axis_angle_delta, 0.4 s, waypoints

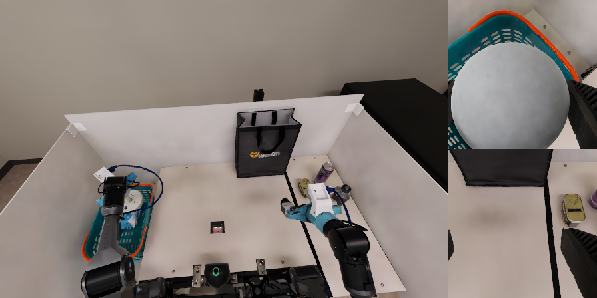R 201 -283 316, 75 0 -66, 2 -100 2, 92. L 354 448 235, 41 44 -80, 75 -66 3, 88. Camera -79 -7 931, 67 -2 -74, -7 -100 -3

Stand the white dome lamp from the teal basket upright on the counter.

left position: 6.4 -11.8 1.1; rotation: -0.01 0.06 -1.00 31.3; gripper: 4.7
